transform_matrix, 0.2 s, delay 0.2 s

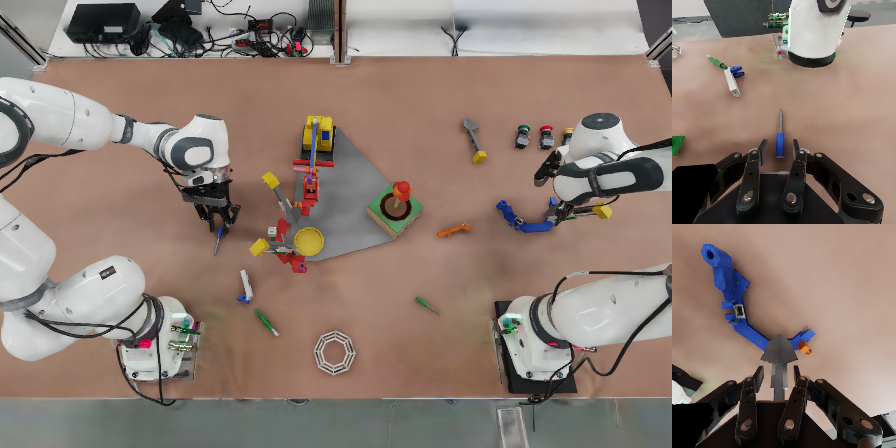R 315 -670 84, -25 -29 -92, 76 -66 1, 48. L 280 393 20, -65 9 -76, 14 99 0, 40. Camera -83 20 1058, 34 0 -94, 0 -100 0
right matrix: 0.607 0.755 -0.247 0.315 0.697 -0.655 -0.292 -0.670 -0.382 0.005 -0.924 0.084; gripper: 0.048
left matrix: -0.748 0.141 -0.648 0.280 0.107 0.990 0.092 0.393 0.654 -0.001 -0.756 0.020; gripper: 0.040

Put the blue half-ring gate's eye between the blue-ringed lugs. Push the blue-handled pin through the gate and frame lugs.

right matrix: 0.604 0.755 -0.256 0.315 0.696 -0.656 -0.292 -0.670 -0.388 -0.002 -0.922 0.085; gripper: 0.009
left matrix: -0.748 0.142 -0.649 0.280 0.108 0.990 0.092 0.393 0.655 -0.001 -0.756 0.020; gripper: 0.000
